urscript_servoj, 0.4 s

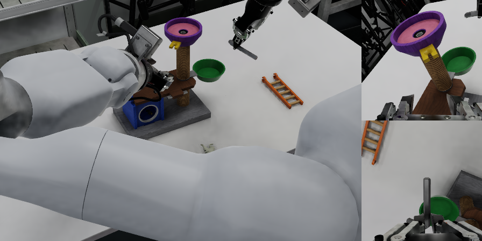R joints 76 59 -113 106 -27 31 -35, 544 -149 177, 43 0 -90, -30 94 -14, 9. L joints -46 -42 96 -106 -70 6 0, 580 17 154, 54 -66 -53, -84 -39 -38, 44. Camera -211 454 807, 64 -39 -66, -52 -85 0
servoj([1.3181, 1.0355, -1.9653, 1.8481, -0.4782, 0.5482, -0.6108]) # right
rq_move(230) # right
servoj([-0.8094, -0.7391, 1.6833, -1.8418, -1.2285, 0.0975, 0.0042]) # left
rq_move(127) # left

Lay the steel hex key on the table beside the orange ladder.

servoj([1.1308, 1.2697, -2.0639, 1.9236, -0.6113, 0.3687, -0.8508]) # right
rq_move(255) # right
servoj([-0.9045, -0.6742, 1.8536, -1.9975, -0.6720, 0.1749, -0.1217]) # left
rq_move(193) # left
